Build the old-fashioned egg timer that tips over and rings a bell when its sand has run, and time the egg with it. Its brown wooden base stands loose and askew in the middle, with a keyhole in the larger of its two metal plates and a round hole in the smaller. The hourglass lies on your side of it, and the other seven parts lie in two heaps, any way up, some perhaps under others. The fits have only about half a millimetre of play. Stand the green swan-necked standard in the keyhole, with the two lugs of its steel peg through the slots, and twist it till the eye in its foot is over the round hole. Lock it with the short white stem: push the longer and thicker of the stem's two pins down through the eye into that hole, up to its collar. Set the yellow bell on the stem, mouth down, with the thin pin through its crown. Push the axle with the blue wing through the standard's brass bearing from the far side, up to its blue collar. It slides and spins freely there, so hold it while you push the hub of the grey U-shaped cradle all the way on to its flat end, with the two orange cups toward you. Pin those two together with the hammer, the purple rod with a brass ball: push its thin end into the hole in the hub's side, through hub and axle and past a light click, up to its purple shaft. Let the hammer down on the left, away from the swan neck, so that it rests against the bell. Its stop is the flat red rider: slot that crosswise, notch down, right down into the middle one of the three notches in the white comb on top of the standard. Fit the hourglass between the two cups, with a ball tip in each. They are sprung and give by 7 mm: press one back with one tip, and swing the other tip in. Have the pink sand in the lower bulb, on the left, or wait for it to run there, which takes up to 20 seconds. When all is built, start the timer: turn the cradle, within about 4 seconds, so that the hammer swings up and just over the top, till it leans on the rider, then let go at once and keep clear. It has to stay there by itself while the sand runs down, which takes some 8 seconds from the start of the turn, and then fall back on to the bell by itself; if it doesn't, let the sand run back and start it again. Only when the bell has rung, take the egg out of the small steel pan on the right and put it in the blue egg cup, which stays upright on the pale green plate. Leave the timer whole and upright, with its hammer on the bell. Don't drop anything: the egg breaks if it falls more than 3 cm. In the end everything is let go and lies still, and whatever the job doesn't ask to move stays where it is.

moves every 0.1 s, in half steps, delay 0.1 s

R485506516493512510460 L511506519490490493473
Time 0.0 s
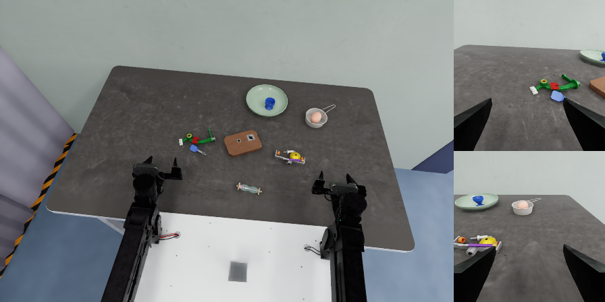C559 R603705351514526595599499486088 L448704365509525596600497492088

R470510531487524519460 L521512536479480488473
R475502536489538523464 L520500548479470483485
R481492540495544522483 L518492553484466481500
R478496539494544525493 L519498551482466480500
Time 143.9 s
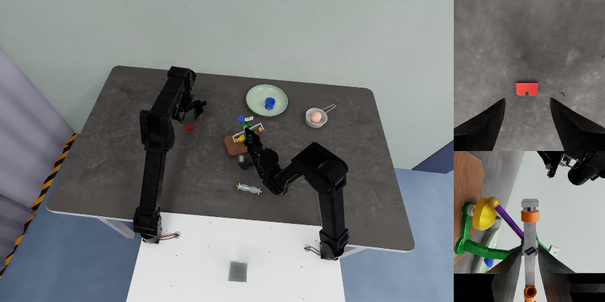C559 R526702397468499595469406488020 L465720420500600499595501530055

hold
hold
hold
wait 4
R500502500499500498514
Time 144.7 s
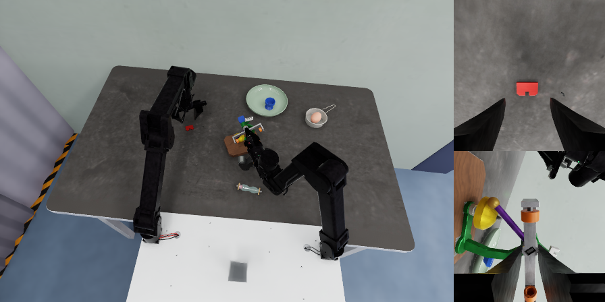C559 R526702397468499595468406488020 L465720420499600499595501530055

R500502500499500498514
R500502500500500500511
R500504500
hold
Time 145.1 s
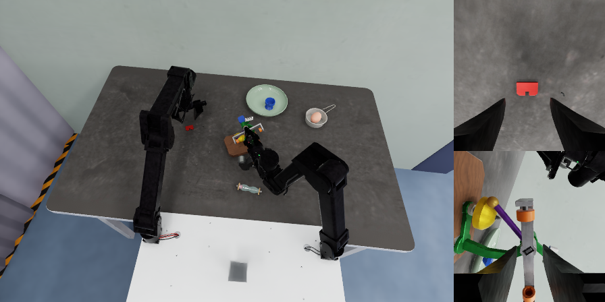C559 R526702396467499595468406488033 L465720420499600499595501530055

hold
hold
R508502479498502501500 L500500496504500500516
R515502456 L499500494512500501516
R516500449490506502500 L502498504512500501508
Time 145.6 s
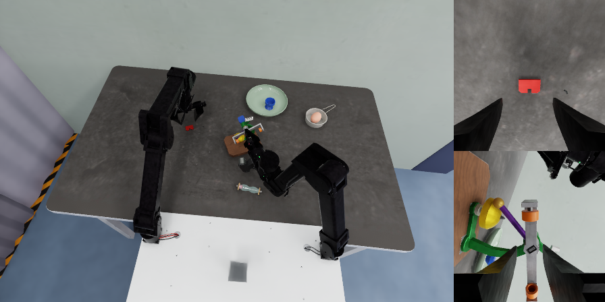C559 R527703394467500594467406489033 L464720418499600499595501530066

R514498454485510505500 L505498511509500500500
R508506461474514505524 L504502505
R506518466465516505524 L503502503
R506522466459518508513 L504498505
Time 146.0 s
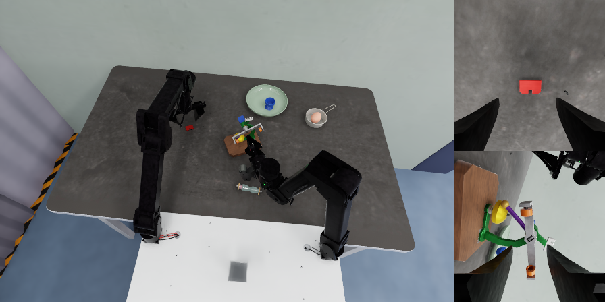C559 R528703385472510596469405501049 L464720418498600502595501531070

R506526466457518507500 L504498505
R505522467459518506500 L503500503
R505522467459520506500
R504522465459520506500
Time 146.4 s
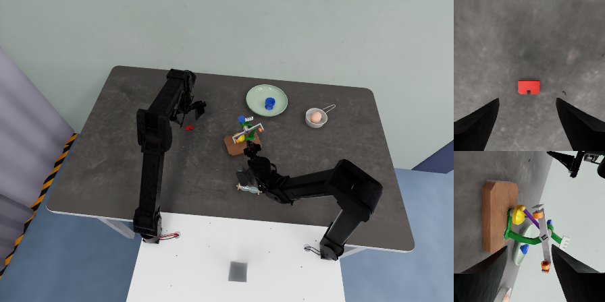C559 R528706378481533592474408528056 L464720419499600503595500531070

R505520463459520506500
R507518462459520506500
R507516462459520506500
R507518462459518508500
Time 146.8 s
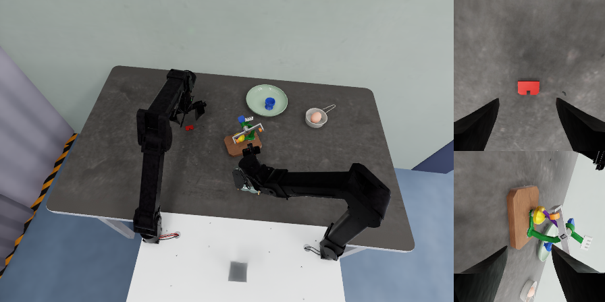C559 R528709372491556583481418553056 L464720419499600503595500531070

R504518461458518509500
R503516459458518509500
R500516458459518506500
R502516457459518506500
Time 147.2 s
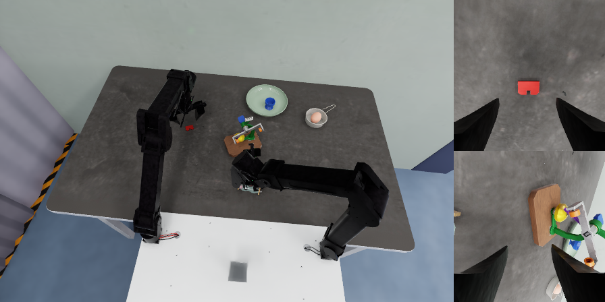C559 R529712365496574567491433574056 L464720419499600503595500531070

R502516457459518506500
R503514459459518506500
R503514459459518506500
R505514458459518506500
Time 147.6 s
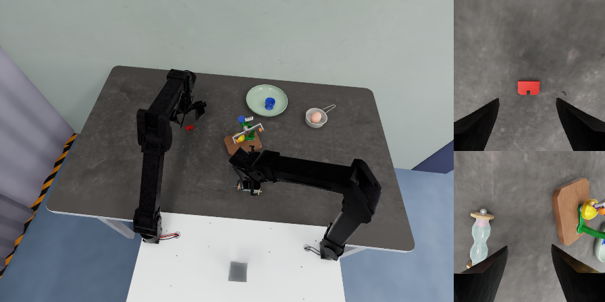C559 R528714358499589546502454589056 L464720419499600503595500531070

R504512456459518506500
R503506472473512504500
R502504475475510503500
R502504475475510503500
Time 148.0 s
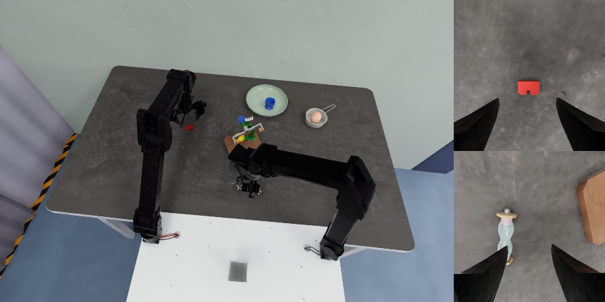C559 R528717352500596526512474596056 L464720419499600503595500531070

R501506473473510504500
R502502481483508501500
R501500484486506502500
R501500484484506503500
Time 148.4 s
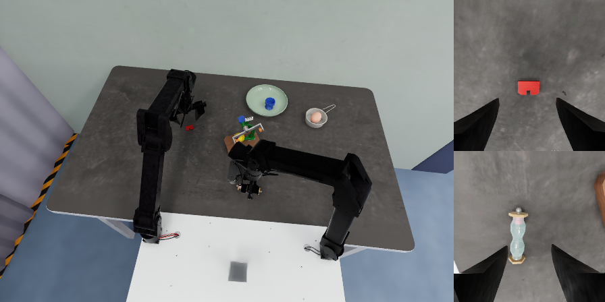C559 R528718348499599514518486597056 L464720419499600503595500531070

R501502482481508502500
R501502482481508502500
R501500482483506501500
R501498488489504501500
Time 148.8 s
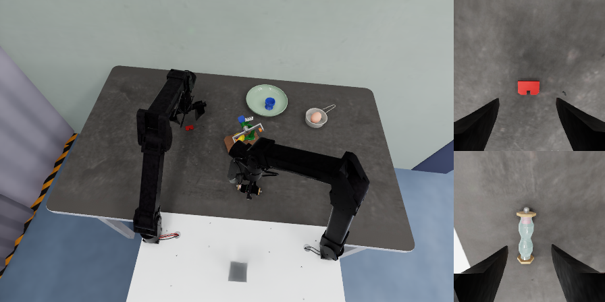C559 R528719345498600504522496597056 L464720419499600503595500531070

R501496493494502501500
R503496497
R501496497
R501496497
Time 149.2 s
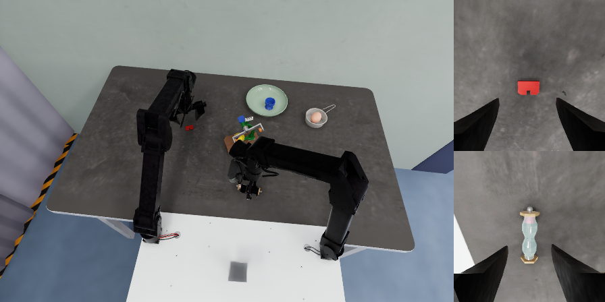C559 R528719344498600502523499597056 L464720419499600503595500531070

R501496497
R501496497
hold
hold
hold
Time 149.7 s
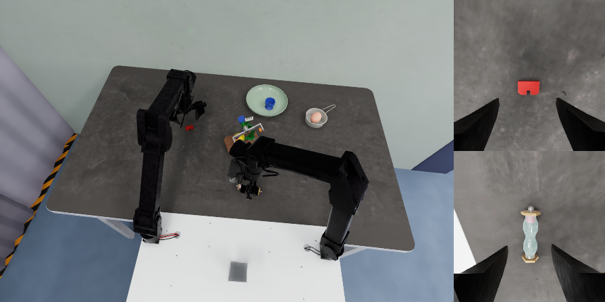C559 R528719344498600501523500597056 L464720419499600503595500531070

hold
R500514500499500498480 L501514502502500499480
R500528500499502498480 L501528502502502499480
R500536500499502498489 L502534504503502501489
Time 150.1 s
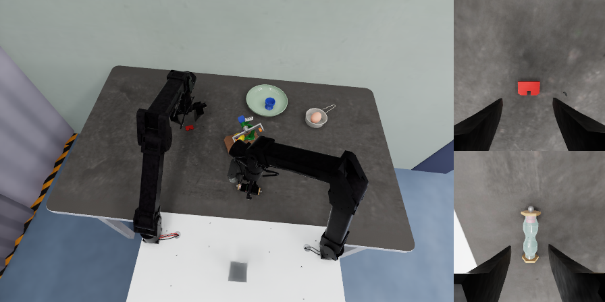C559 R528720344498600500523500597043 L464721418499600504595500531057

R501534502 L503530505
R499526503 L503522505
R499522503 L500518504
R500522500 L499520503
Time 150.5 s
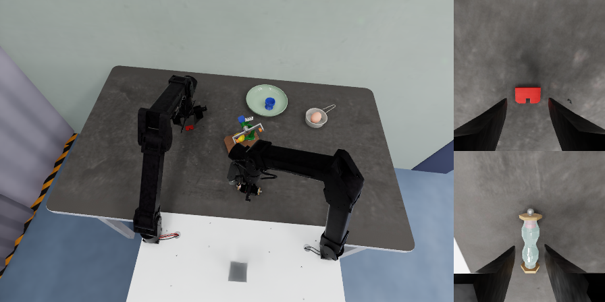C559 R528725344499600500524500597037 L465726419498600505595500530051

R502522499 L499520503
R502520499 L499520503
R500516500 L498520501
R500514500 L497520499
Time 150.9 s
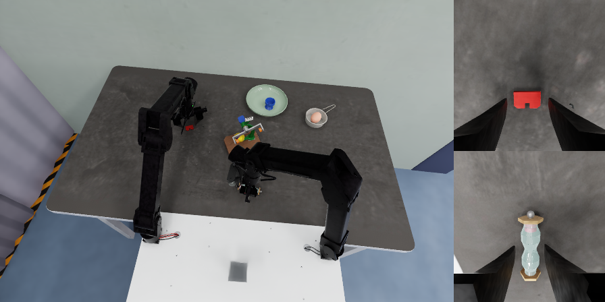C559 R528728344499600500524500597037 L465729419498600506595500530051

R502514499 L498516501
R502510499501500497475 L498512501500500500464
R502506499501500497475 L498508501500500500464
R502504499502500499487 L498506501500500500478
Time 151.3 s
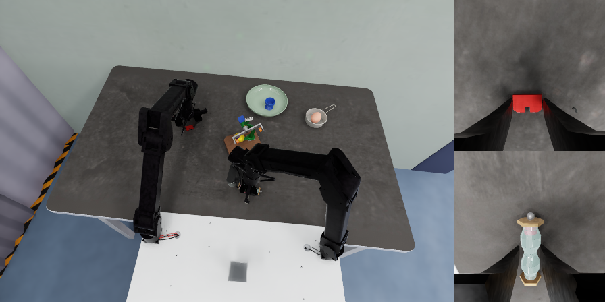C559 R528729344499600500525500597023 L465730419498600506595500530029

R502504499502498499493 L499506498499500498494
R502504499502498499493 L499506498
R502504499500498500493 L499506498
R502504499 L499506498
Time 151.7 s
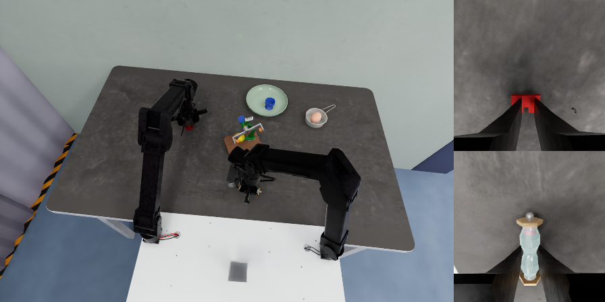C559 R528729344499600501525500597019 L465730419499600506595499530015

R502504499 L499504498
L499504498
L499504498
L499504498
L499504498
L499504498
L499504498
L499504498
L499504498498500501536
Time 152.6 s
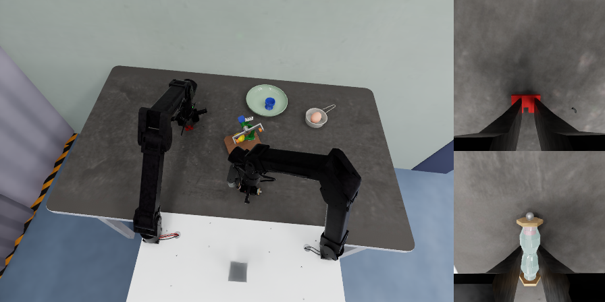C559 R528729344498600501524500597019 L465730419499600506595499530015

L499504498498500501536
L497504497499500503523
L497504497499500503505
L497504497
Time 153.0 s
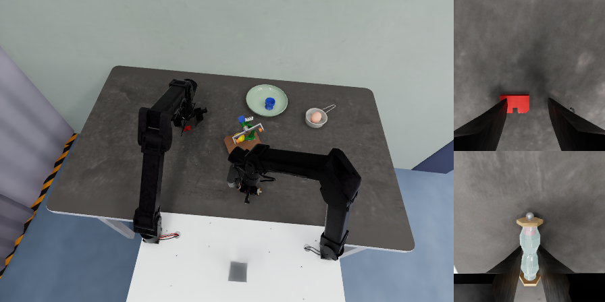C559 R528729344498600501524500597019 L465730420500600507595498530050

L496504495
L497504497
L496488495
L496470495
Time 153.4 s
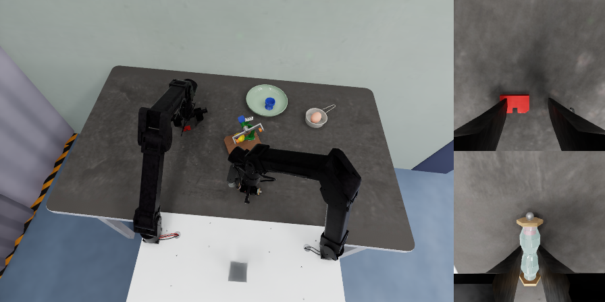C559 R528729344498600501524500597019 L465730420500600507595498530050

L496458495
L499454498
L500452500
L500448500
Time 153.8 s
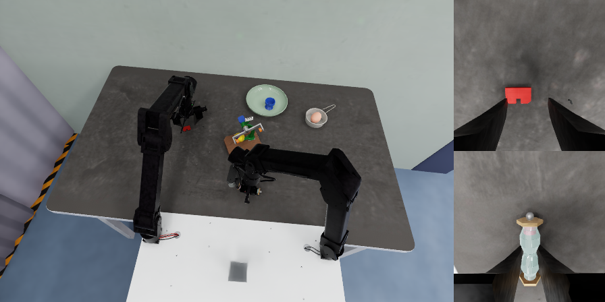C559 R528729344498600501524500597019 L465725419499600505595500530050

L500462500
L500478500
L500486500
L501486502
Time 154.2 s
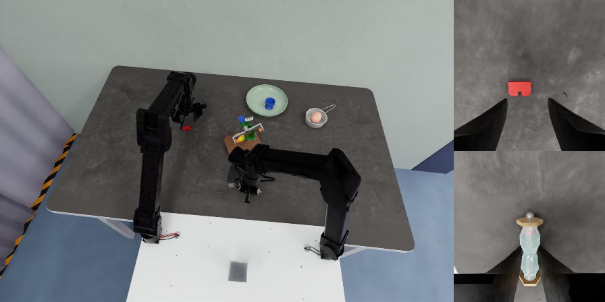C559 R528729344498600501524500597019 L465721418499600505595500530050

L501488502
L501488502
L502488504
L501492502
hold
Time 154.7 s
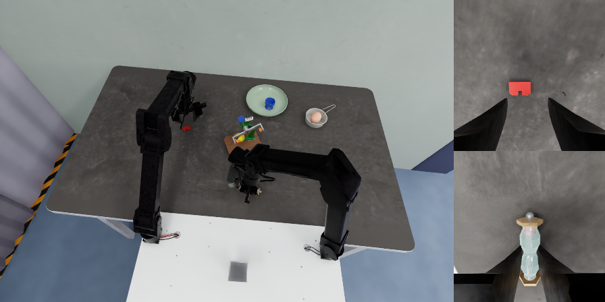C559 R528729344498600501524500597019 L464720419499600506595500530050

hold
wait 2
L493514499
L488528497
L483534501
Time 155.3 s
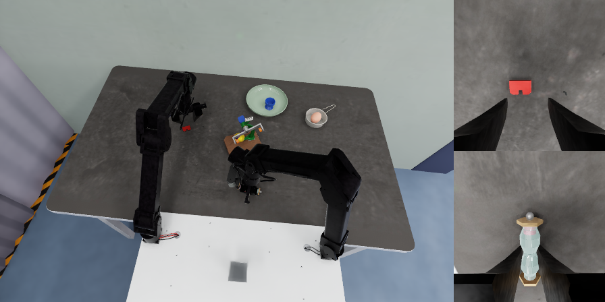C559 R528729344498600501524500597019 L464721418498600505595500530050

L485530507
L490520507
L494518507
L496516506
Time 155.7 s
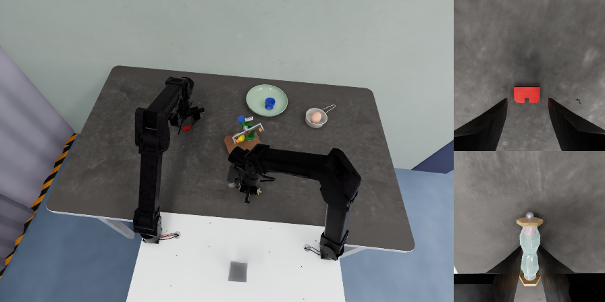C559 R528729344498600501524500597019 L462727417498600505595500530050

L498516505
L497518503
L497518503
L497516503
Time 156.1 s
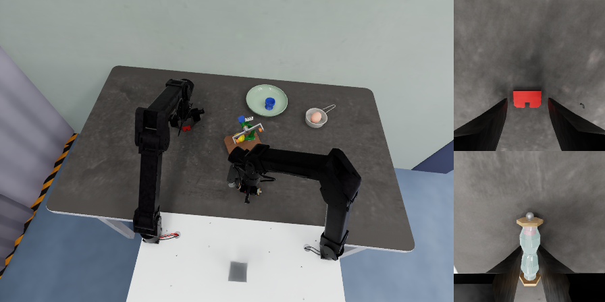C559 R528729344498600501524500597019 L462729418498600506595500530050

L497514503
L497512503502500499465
L497510503500500500465
L497506503500500500478
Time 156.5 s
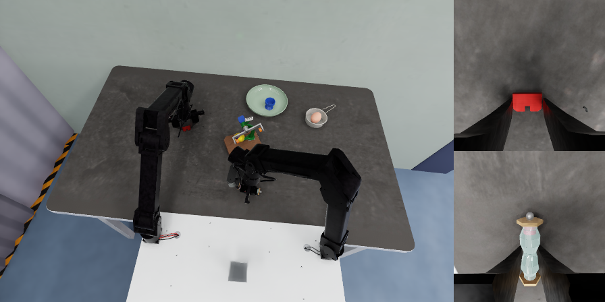C559 R528729344498600501524500597019 L462731418498600506595500530035

L497504503500500500482
L496504502500500500482
L496504502500500500482
L499504503
hold
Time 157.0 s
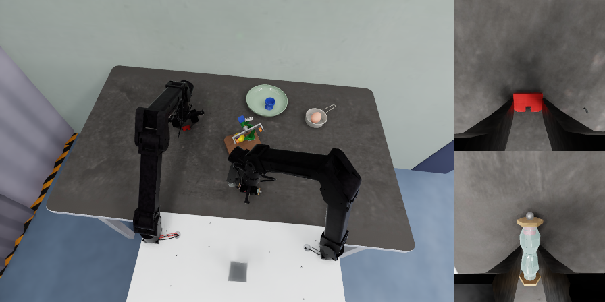C559 R528729344498600501524500597019 L461731418498600507595499530034

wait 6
R502476499 L500476500
R501450497 L500452500
R504436505505498497490 L510432493504504498490
R505434511510498498490 L519426489507506497490
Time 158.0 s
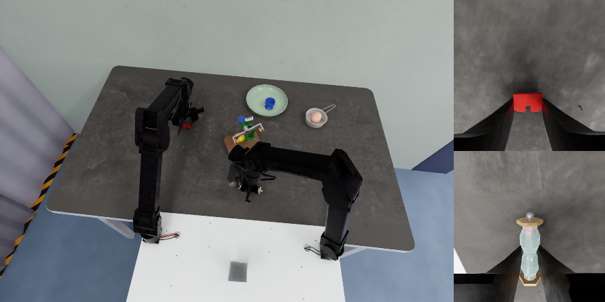C559 R528725344499600501524500597019 L461727419498600507595499530034

R512448521519496493504 L540428486514512491490
R518458529524492491500 L557434485517518490490
R514468526521494493490 L550450488516516491490
R514470531523494494490 L550454490519516489490
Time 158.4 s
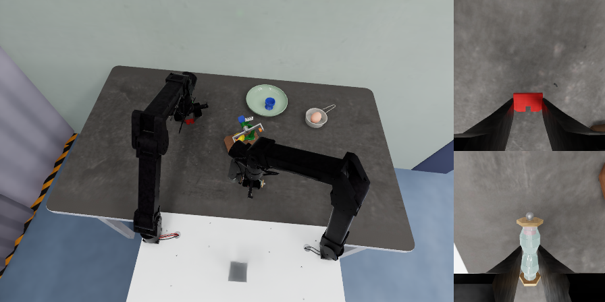C559 R530717348503599512521488597019 L468716417503599515597494522034

R515468533529492491504 L554452488523518487490
R514472531527492492500 L551452492521516488490
R515474533529492491490 L556450492523518487490
R517472536533490491490 L559450488525520486490
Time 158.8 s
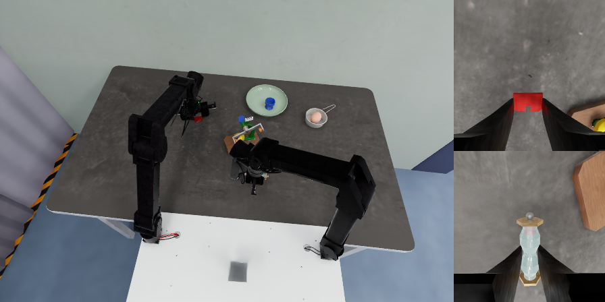C559 R533713353507596527515472595019 L478709414511596525598486511034

R512474530528492494504 L549456493521518488490
R512472532530492493500 L554454493525520486490
R514472535533490489490 L557452489526522486490
R509474529527494492490 L547458492521518488490
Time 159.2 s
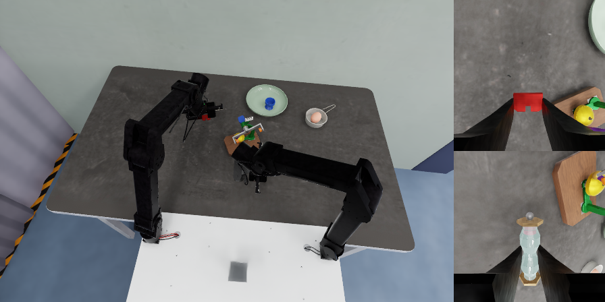C559 R536710358511589544507455589019 L487703412520591535598479497034

R509472529530494493504 L548456493525518486490
R512470532535492490500 L550456490528522485490
R515466537541490490490 L565444488534528482490
R513464538543488489490 L566442491535528480490
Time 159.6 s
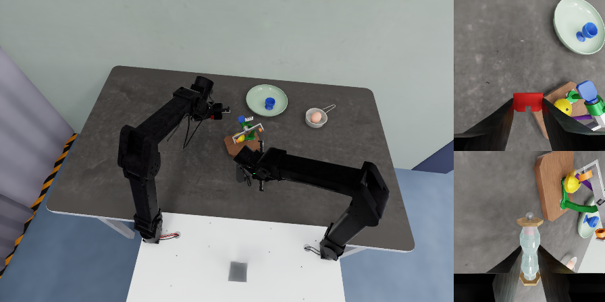C559 R539707363513579560498440580019 L496698409532584545595474481034

R510464535545488488504 L562448491534528482490
R507464534545490488500 L559450490534528482490
R506464532546490490500 L557450489535528481490
R505464531546490490500 L555450490535530480490
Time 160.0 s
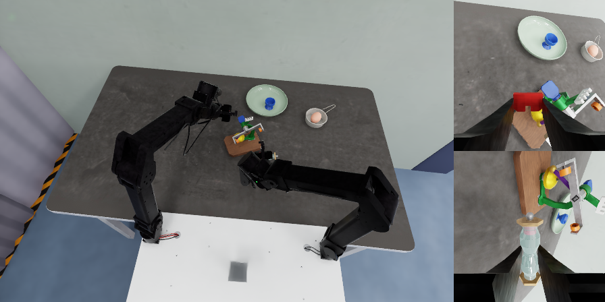C559 R541704368513560579485423562019 L507691407548570552587470460034

R504464527546490490500 L550452490535530480490
R503462525545490492500 L550454488535530481490
R503462521545490492500 L548458489537530481490
R503462521547492492500 L543458489537530481490
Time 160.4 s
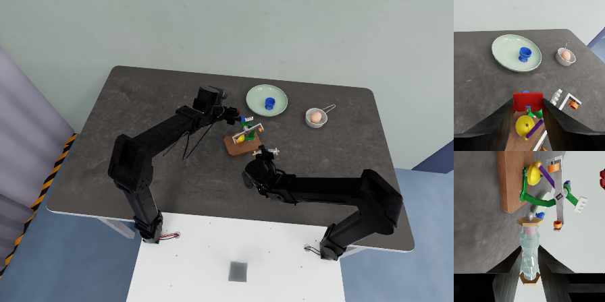C559 R543702371509538592473412539019 L515687405564555554575472440034

R501466517547492492500 L540460490535530481490
R501466513548490493500 L539462489535530481490
R500466509533494500500 L534470489535530480490
R498468505518498505500 L530474488535530481490
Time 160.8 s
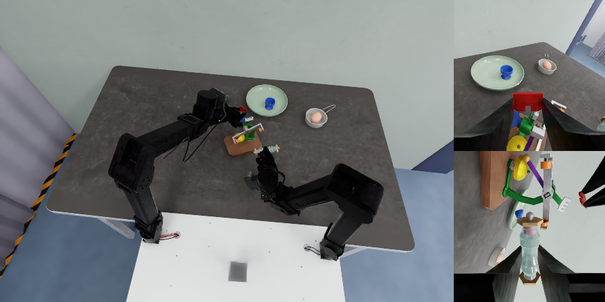C559 R543700374505513599464408514019 L522684404578537551560478423034

R499478503507500506500 L524476491537530481490
R499488503 L520478491537530481490
R499488503 L516486491534528482490
R499488503 L513490490532526483490
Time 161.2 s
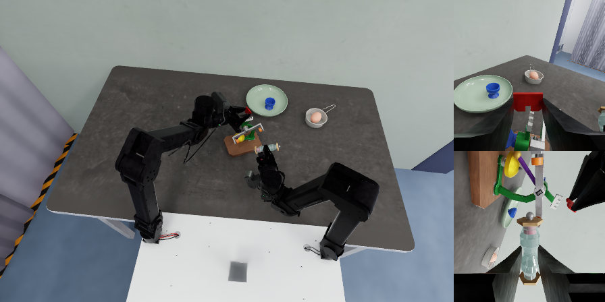C559 R543698374504509599464407510019 L526684403589519542544489411034

R499490503503500505490 L507488490521518488490
R499492503 L503490492515512493490
R498494501501500502504 L502492495511508495490
L502502495509506496490
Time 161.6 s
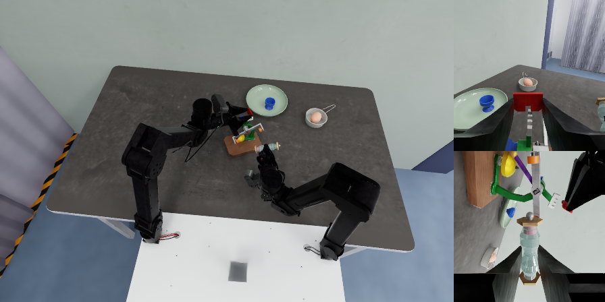C559 R543697374504508600465407509019 L527685403593509535535496406034

L501504493507506497490
L499502494507506497490
L500494496505506496490
L500490496503504497490
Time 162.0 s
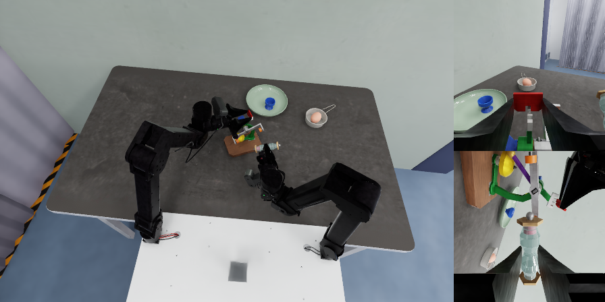C559 R543697374504508600466407509019 L528688402594507533533499406034

L500488496
L500488496
L500488496
L500488496
L498490496
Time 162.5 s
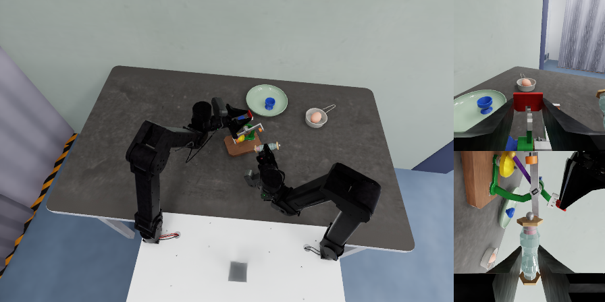C559 R543697374504508600465407509019 L528688402595507532532499405034

L499492498
L499494498
hold
hold
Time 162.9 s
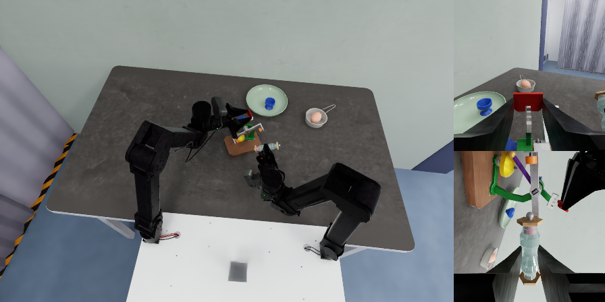C559 R543697374504508600465407509019 L528686402595506532532500405034

hold
hold
L499504498505502487490
L499506498509502472490
L498504501507502477490
